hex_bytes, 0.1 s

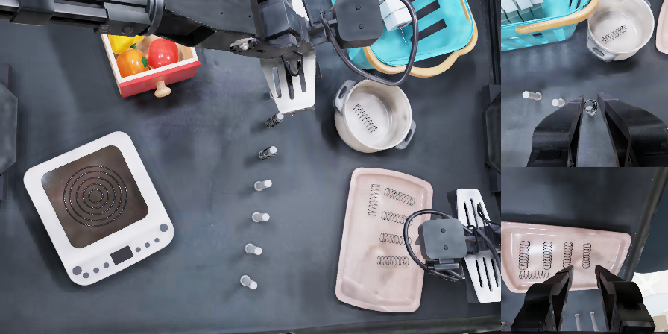R 417 648 -56, -24 95 -19, 1 -19 -98, 28. L 213 589 201, 60 79 10, 16 1 -99, 12. Camera 715, 22 97 10, 98 -22 0

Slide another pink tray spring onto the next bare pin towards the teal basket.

80A80481280580E80681F8058047FF800800800FFF
